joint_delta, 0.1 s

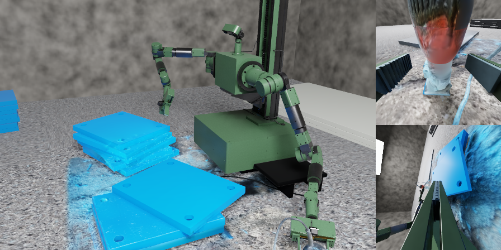R joints 1 62 -20 -112 10 12 146, 436 -21 368, 28 88 -37, 24 -44 -86, 0. L joints 104 65 -130 -65 71 7 -102, 214 1021 137, 55 78 -28, 82 -58 -1, 86. Camera 938 1742 965, -32 -88 -34, -94 34 0

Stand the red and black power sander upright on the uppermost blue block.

L482495494521508489503500
